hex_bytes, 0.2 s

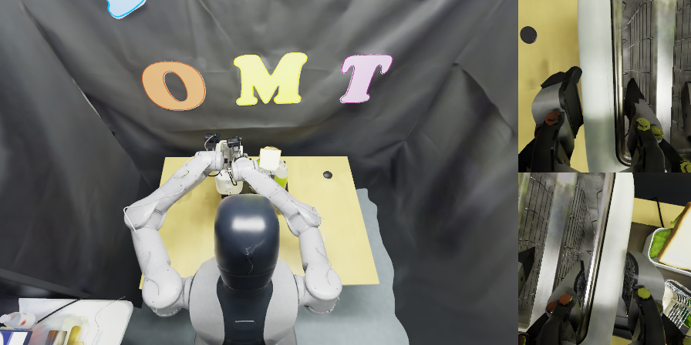R -67 1042 732, -15 69 71, 98 -2 22, 37. L -165 1043 727, 2 81 59, 100 -2 -1, 38. Camera 1418, 2 84 54, 100 -3 0

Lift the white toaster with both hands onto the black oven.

7D982C8257F880381DFFF7E383182F800800800FFF
